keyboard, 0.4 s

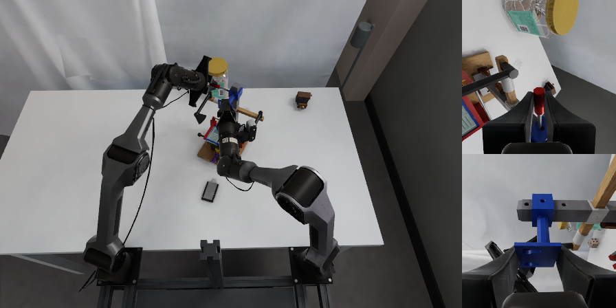R -10 712 587, -7 0 100, -1 100 0, 42. L -58 713 687, 51 69 51, 33 -71 62, 12. Camera 951, 1 87 50, 100 -1 0

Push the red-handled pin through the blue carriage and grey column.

R> a1 s1 x42 L> a1 w1 x12
